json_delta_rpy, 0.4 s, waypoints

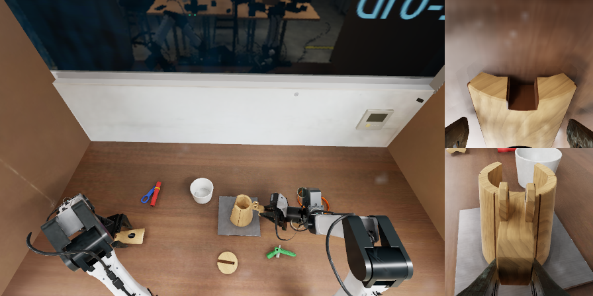R 342 -82 89, 25 90 -36, 96 -27 0, 21. L 257 440 17, 3 -48 -88, 100 6 0, 69. Camera -45 70 889, 66 1 -75, 3 -100 1

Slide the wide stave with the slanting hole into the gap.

{"right": {"position": {"x": -0.2, "y": 0.1, "z": 0.2}, "rotation": {"roll": 0.1, "pitch": 0.0, "yaw": 0.1}, "grip": 0.17}, "left": {"position": {"x": 0.1, "y": -0.3, "z": -0.3}, "grip": 0.12}}
